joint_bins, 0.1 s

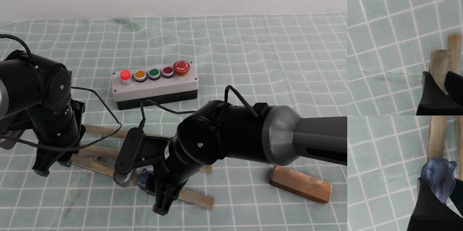R joints 51 108 -70 12 34 -30, 240 73 47, 10 39 -91, 96 -29 -2, 32. L joints -17 96 -59 11 57 -93, 294 238 57, 3 16 -99, 96 -29 -2, 21. Camera 30 31 517, 60 2 -80, -2 -100 -3

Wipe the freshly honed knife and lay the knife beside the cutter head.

131 137 114 125 133 133 65 128 128 128 128 128 128 0
